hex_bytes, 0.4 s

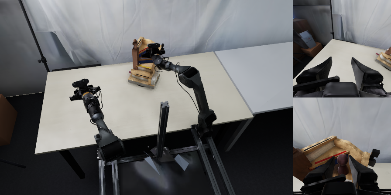R 28 909 1169, -26 22 94, 96 1 26, 40. L -356 861 755, -44 43 79, 88 1 48, 53. Camera 1146, 0 78 63, 100 0 0

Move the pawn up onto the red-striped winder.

8227FC80280A7F97F1D26800800800800800800732
